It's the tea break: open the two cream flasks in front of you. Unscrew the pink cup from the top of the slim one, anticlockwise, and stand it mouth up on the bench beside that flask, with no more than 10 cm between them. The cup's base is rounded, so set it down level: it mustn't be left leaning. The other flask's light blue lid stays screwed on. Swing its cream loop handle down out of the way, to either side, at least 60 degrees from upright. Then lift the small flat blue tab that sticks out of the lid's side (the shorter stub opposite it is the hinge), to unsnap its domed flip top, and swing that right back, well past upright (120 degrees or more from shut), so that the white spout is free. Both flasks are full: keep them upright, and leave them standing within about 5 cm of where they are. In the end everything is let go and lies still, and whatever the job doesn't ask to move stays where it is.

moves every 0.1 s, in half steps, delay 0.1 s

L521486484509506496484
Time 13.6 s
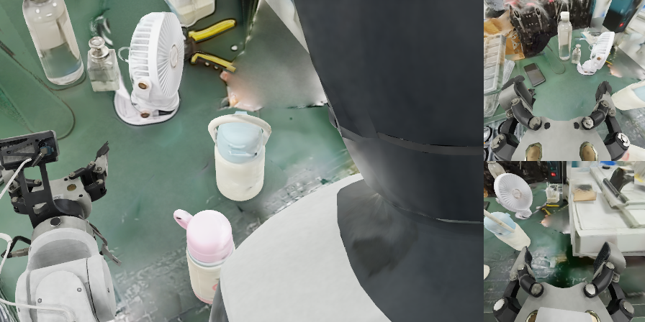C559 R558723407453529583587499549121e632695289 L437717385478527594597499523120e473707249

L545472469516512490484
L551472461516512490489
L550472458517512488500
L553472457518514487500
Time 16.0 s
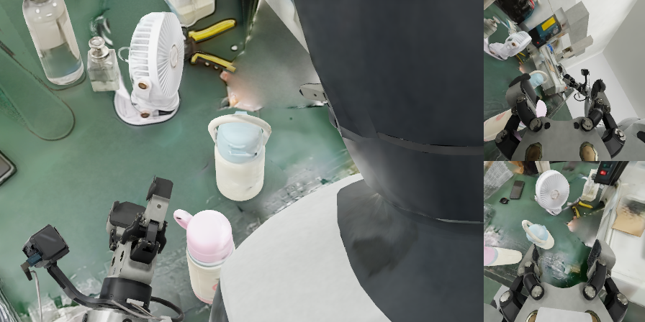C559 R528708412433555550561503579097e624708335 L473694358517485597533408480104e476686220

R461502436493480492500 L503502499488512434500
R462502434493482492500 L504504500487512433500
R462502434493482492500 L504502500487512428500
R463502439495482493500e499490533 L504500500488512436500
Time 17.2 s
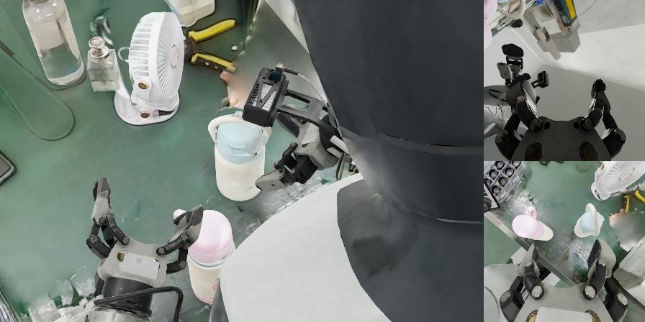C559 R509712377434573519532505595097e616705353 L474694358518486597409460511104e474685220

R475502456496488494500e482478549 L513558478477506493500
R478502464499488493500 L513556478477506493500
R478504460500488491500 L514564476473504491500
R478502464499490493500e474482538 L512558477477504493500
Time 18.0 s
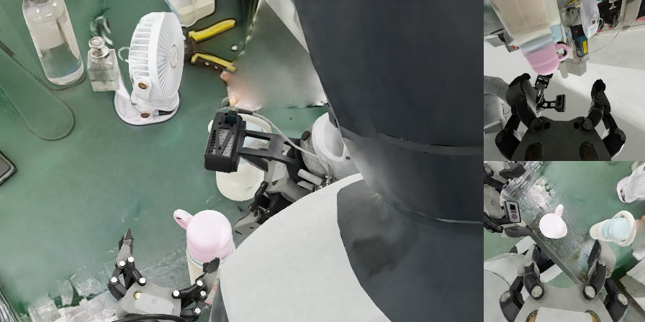C559 R500713362439579507518506598097e607700366 L480718349524517596406478528104e474679215

R487502478500494496500e483470538 L516558477475502492500
R489502481503494495500 L513556478477502493500
R494502490 L509530487487502496500
R495502493500496500500e498474526 L508526488488500496500
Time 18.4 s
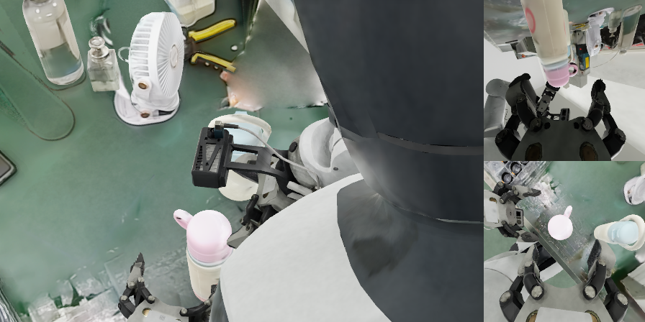C559 R498713358441581505515505599097e603696371 L482728345527530592406486532104e475678215

R496502494e502466532 L508528488488500496500
R500502500502498496500 L508528488488500496500
R499500497 L507524490490500497500
R497500496e497472523 L506518492492500498500
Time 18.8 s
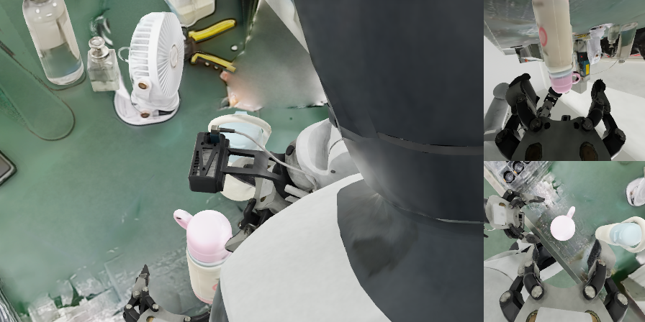C559 R497713356442581503513505599097e603692375 L483733343527537589406490533104e475678215

R498502495e502466528 L505516494494500499500
L505514494495500497500
R500502500 L505514494495500497500
R499502497e499472520 L503514495494500499500
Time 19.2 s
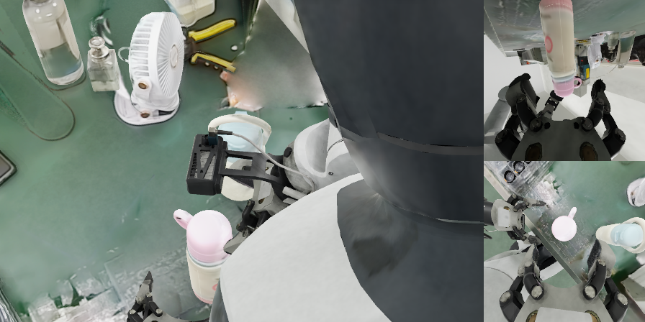C559 R497713356442581503513505599097e603687379 L484736342528540587406493533104e476678215

Re499464524 L502510496
R500500504 L503504499
hold
hold
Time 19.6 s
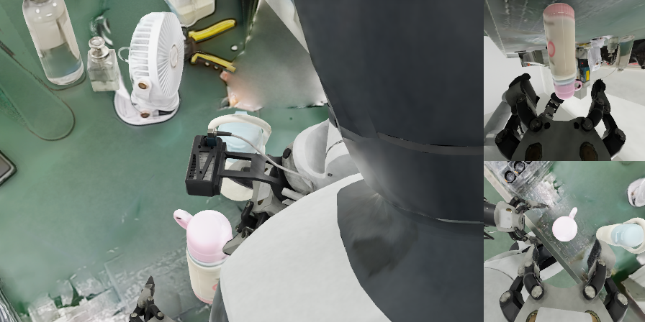C559 R497713355442581503513505599097e603684381 L485738341528542586406494533104e476679215

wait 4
R487526500 L509514522
R472554502 L520528546
R473560500 L520526550
R477548497e483506498 L517520547
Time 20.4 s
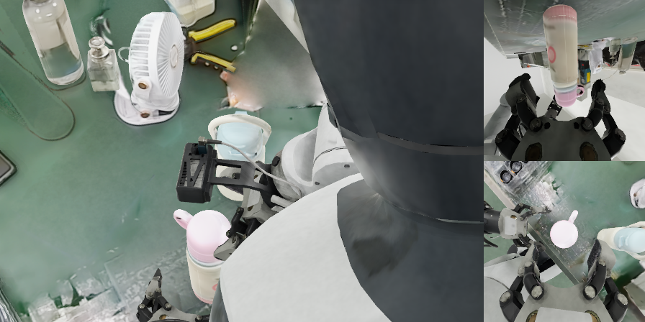C559 R493719356442581504513505599097e601685381 L487742346528543586406494534104e477684219

R479536498e483500503 L513520540
R481530502 L511516537
R488518501 L504510522
R494510499 L503508517
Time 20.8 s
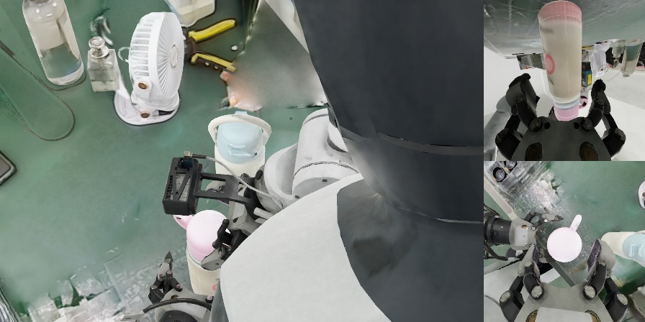C559 R489726356442581503513506599097e599686380 L490745353528542586406494534104e479691224

R496506500 L504510515
R496506500 L505508516
R496506500 L504506515
R496506500 L504506515
